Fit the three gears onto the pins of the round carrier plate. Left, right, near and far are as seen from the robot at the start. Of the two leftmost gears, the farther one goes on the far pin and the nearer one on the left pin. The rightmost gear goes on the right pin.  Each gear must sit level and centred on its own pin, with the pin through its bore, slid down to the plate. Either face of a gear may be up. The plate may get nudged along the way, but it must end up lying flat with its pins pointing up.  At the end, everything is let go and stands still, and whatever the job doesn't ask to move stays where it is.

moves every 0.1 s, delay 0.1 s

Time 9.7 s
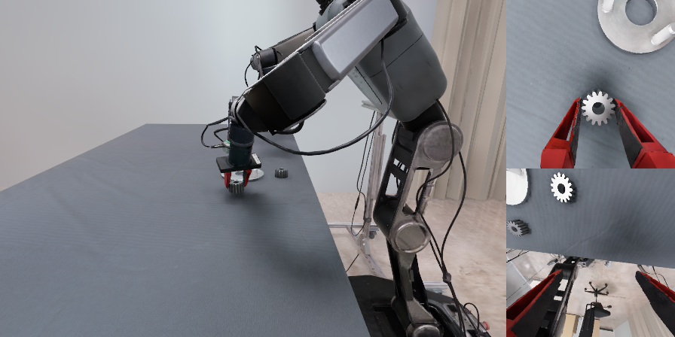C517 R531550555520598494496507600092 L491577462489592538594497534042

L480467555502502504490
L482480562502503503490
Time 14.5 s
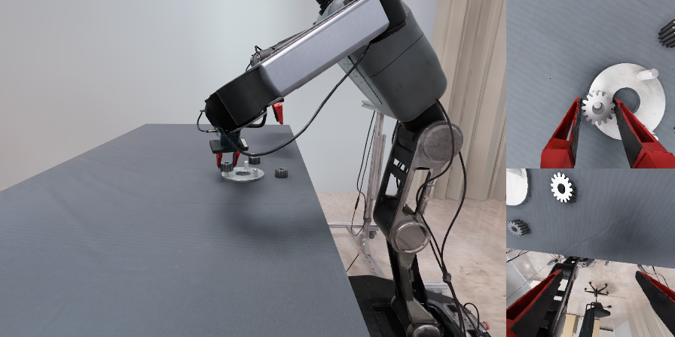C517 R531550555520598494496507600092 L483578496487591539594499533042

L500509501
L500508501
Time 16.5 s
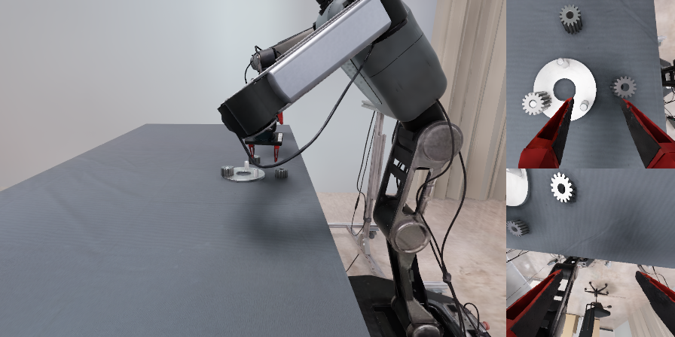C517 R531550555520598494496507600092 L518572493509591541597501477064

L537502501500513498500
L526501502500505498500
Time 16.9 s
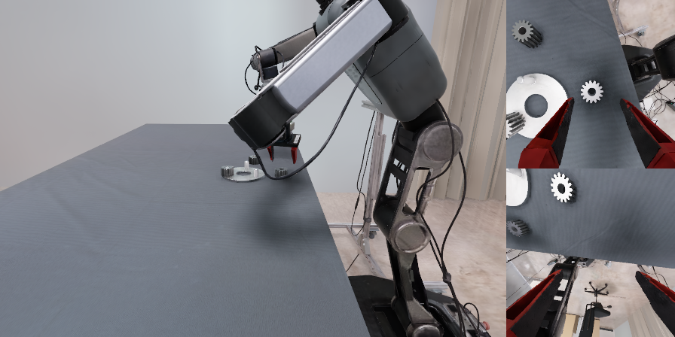C517 R531550555520598494496507600092 L528572493515591539594499465064

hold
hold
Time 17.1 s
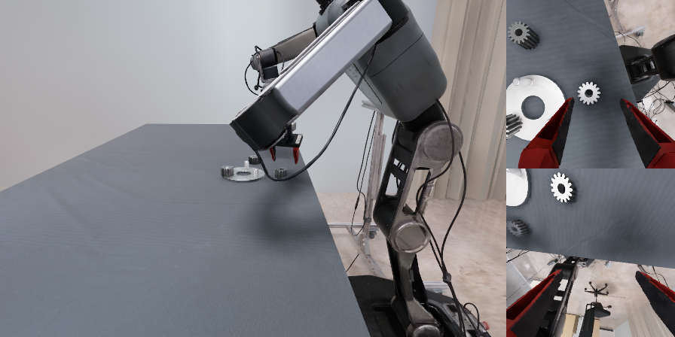C517 R531550555520598494496507600092 L529572493515591539593499464064

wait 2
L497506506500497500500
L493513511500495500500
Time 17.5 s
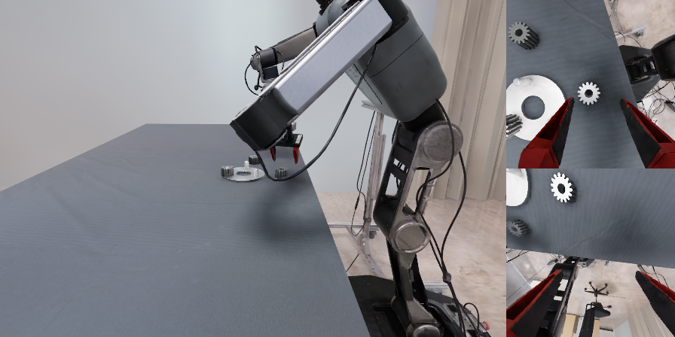C517 R531550555520598494496507600092 L528573494515591539594500466064

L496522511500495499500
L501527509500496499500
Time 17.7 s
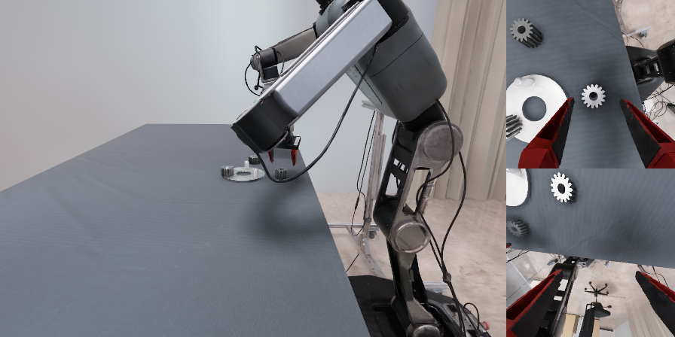C517 R531550555520598494496507600092 L526576496512591540595500469064

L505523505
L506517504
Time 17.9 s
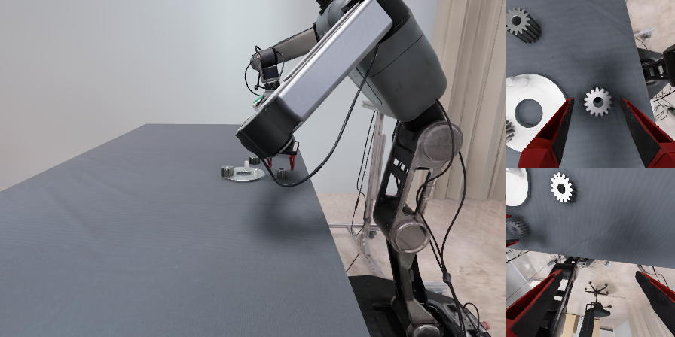C517 R531550555520598494496507600092 L527581497512591540596500471064

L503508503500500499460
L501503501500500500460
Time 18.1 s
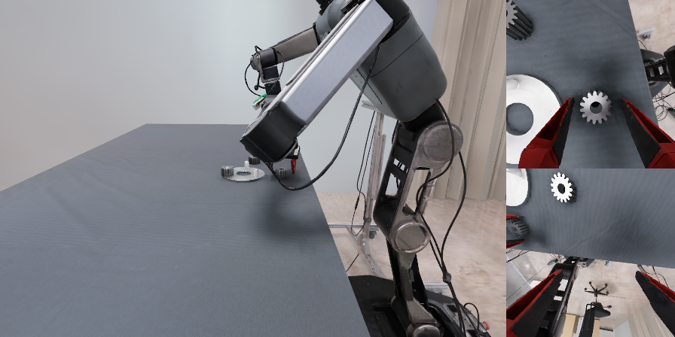C517 R531550555520598494496507600092 L527583498513591540596499472051

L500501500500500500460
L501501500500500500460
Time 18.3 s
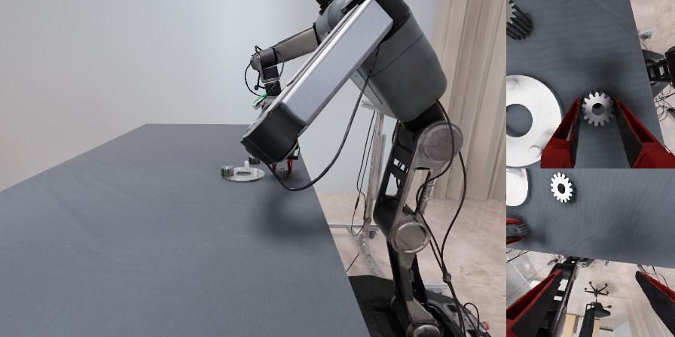C517 R531550555520598494496507600092 L527583498512591540596500472042

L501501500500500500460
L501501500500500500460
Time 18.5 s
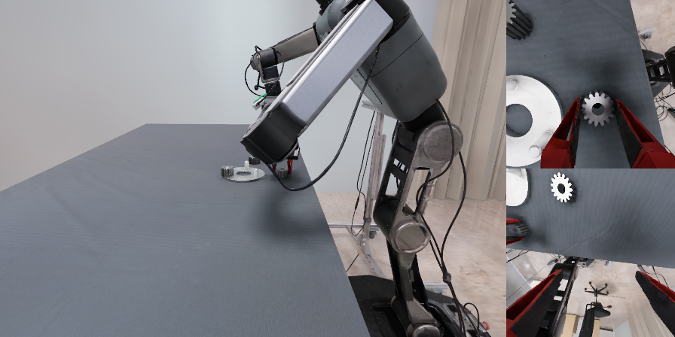C517 R531550555520598494496507600092 L527583498512591540596500472042

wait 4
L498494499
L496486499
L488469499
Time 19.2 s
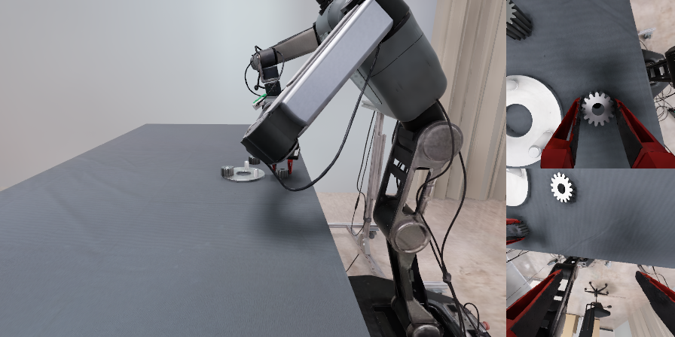C517 R531550555520598494496507600092 L528582497513591539596498472042

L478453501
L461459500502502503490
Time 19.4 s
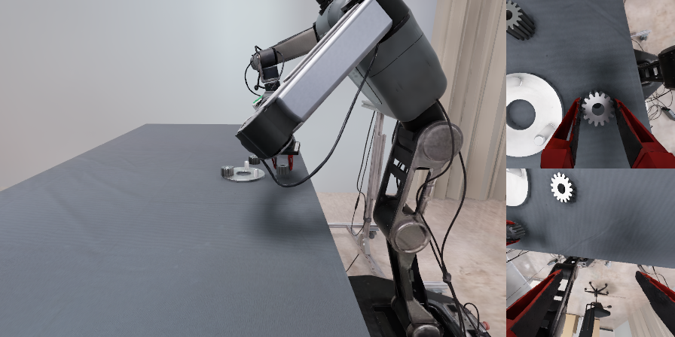C517 R531550555520598494496507600092 L526575497515591539596496473042

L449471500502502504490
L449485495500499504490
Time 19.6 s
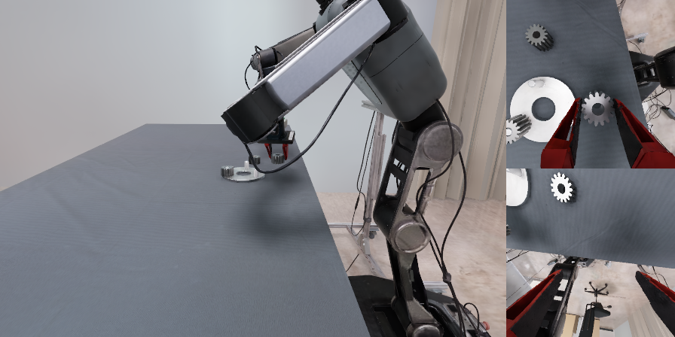C517 R531550555520598494496507600092 L519569498516590541595496470042

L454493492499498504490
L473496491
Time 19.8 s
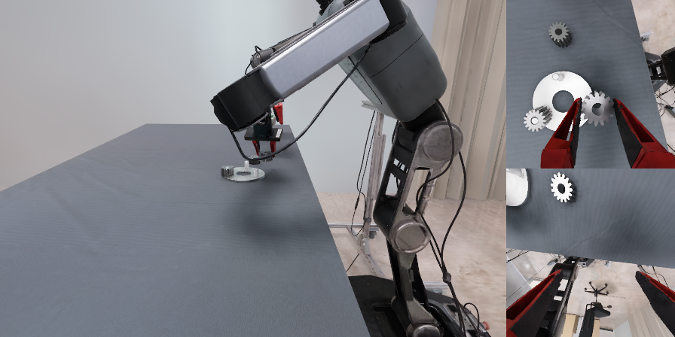C517 R531550555520598494496507600092 L510569496513591540596498471042

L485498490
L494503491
